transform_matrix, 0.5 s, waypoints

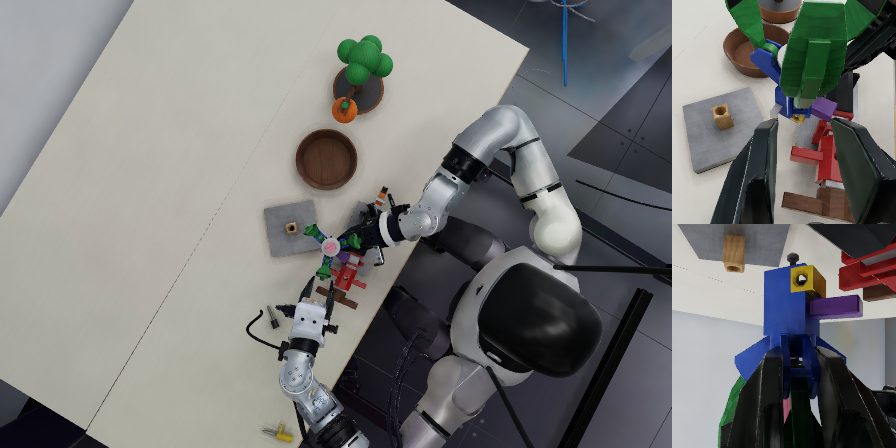R 277 56 136, 54 63 -56, -77 64 -3, 16. L 270 144 161, 27 -85 -45, -94 -34 8, 26. Camera 293 65 1083, 2 -3 -100, -83 -56 0
right matrix: -0.333 -0.772 0.542 0.277 -0.446 0.635 0.630 0.056 -0.831 -0.032 -0.555 0.136; gripper: 0.016
left matrix: 0.223 -0.936 0.272 0.270 -0.398 -0.342 -0.851 0.144 0.890 0.082 -0.449 0.161; gripper: 0.026

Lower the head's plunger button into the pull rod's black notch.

right matrix: -0.334 -0.772 0.541 0.276 -0.442 0.636 0.633 0.056 -0.832 -0.028 -0.554 0.135; gripper: 0.005
left matrix: 0.208 -0.958 0.199 0.263 -0.400 -0.269 -0.876 0.122 0.893 0.103 -0.439 0.148; gripper: 0.067
